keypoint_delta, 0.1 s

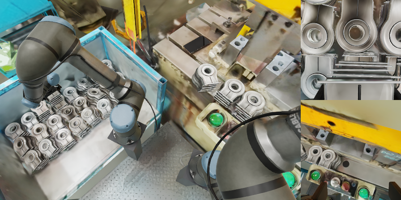R 547 235 127, 23 87 43, 88 0 -47, 88. L -652 1078 587, 2 100 -2, -70 0 -71, 85. Camera 1261, 1 89 46, 100 -1 0

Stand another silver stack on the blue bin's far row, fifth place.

L492513496527499529470500471
